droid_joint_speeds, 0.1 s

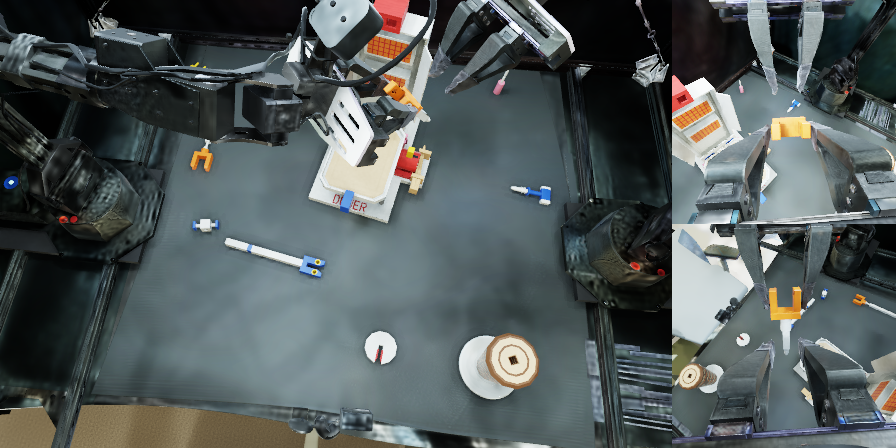R joints -35 -9 -2 52 81 -62, 56 -75 378, -50 64 -58, 83 55 -10, 23. L joints -13 -4 0 53 51 -70, 23 -24 373, 46 -78 -42, -83 -55 12, 34. Camera -305 21 802, 38 2 -93, 9 -100 1

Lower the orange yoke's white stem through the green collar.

[0.01, 0.00, 0.00, -0.01, -0.01, 0.00, 0.65, 0.00, 0.00, 0.00, 0.00, 0.00, 0.00, 1.00]
